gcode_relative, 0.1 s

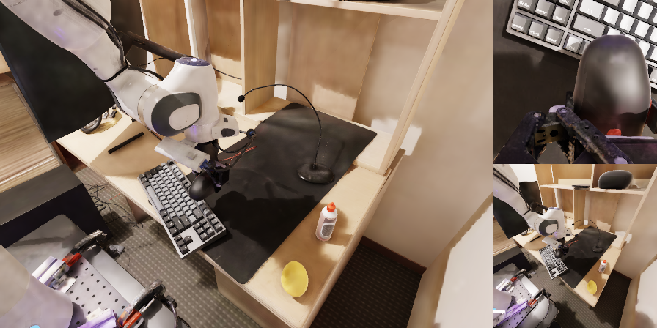R 463 -57 84, -3 0 -100, 1 100 0, 69. Camera 89 -464 619, 61 45 -65, 58 -81 -1

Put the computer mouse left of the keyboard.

G91 G1 X-1.0 Y11.4 Z0.1 A0.0 B0.0 C0.0 S29.2
